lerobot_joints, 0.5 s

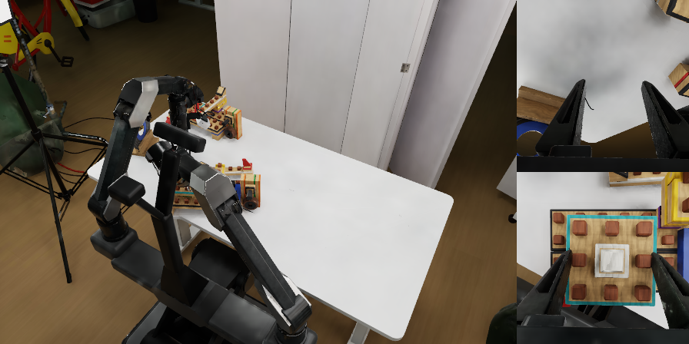R joints 75 143 -133 52 -27 41, 208 160 122, 57 29 -77, 46 -89 1, 77. L joints -4 127 -104 72 2 40, 352 312 102, -4 4 -100, -70 -72 0, 59. Camera -457 -517 1042, 61 38 -69, 53 -85 0
{"right_j1.pos": 74.8, "right_j2.pos": 142.9, "right_j3.pos": -132.8, "right_j4.pos": 52.4, "right_j5.pos": -26.5, "right_j6.pos": 41.4, "right_grip.pos": 82, "left_j1.pos": -4.1, "left_j2.pos": 127.0, "left_j3.pos": -104.4, "left_j4.pos": 71.7, "left_j5.pos": 2.0, "left_j6.pos": 40.1, "left_grip.pos": 62}

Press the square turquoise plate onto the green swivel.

{"right_j1.pos": 75.6, "right_j2.pos": 144.0, "right_j3.pos": -132.1, "right_j4.pos": 50.5, "right_j5.pos": -27.1, "right_j6.pos": 41.6, "right_grip.pos": 38, "left_j1.pos": -4.1, "left_j2.pos": 127.0, "left_j3.pos": -104.4, "left_j4.pos": 71.7, "left_j5.pos": 2.0, "left_j6.pos": 40.1, "left_grip.pos": 61}
